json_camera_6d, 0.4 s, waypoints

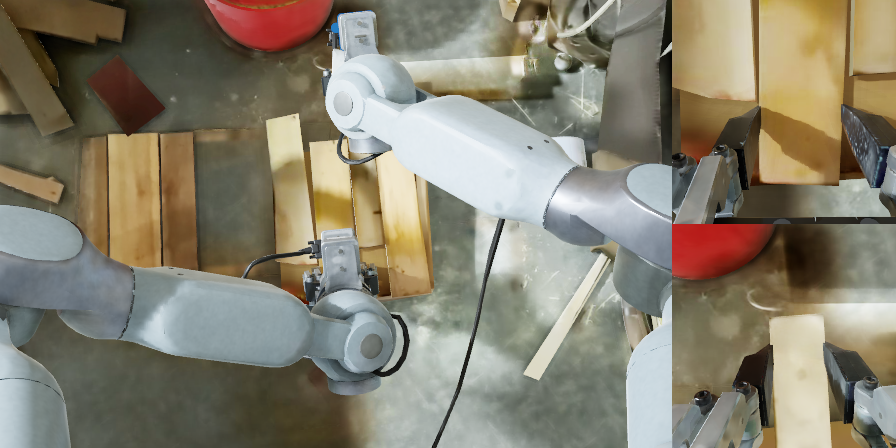R 23 -207 1300, -5 -23 97, 99 -10 3, 32. L 3 61 1271, -4 -19 98, 99 -11 2, 50. Camera 1330, 0 -20 -98
{"right": {"position": [0.023, -0.207, 1.300], "rotation": [-0.096, -0.968, -0.232, 0.994, -0.105, 0.025], "gripper": 0.032}, "left": {"position": [0.003, 0.061, 1.271], "rotation": [-0.105, -0.975, -0.195, 0.993, -0.112, 0.022], "gripper": 0.050}}

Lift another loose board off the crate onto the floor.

{"right": {"position": [0.073, -0.211, 1.280], "rotation": [-0.089, -0.968, -0.236, 0.995, -0.096, 0.018], "gripper": 0.019}, "left": {"position": [-0.002, 0.071, 1.248], "rotation": [0.071, -0.980, -0.183, 0.997, 0.074, -0.006], "gripper": 0.038}}
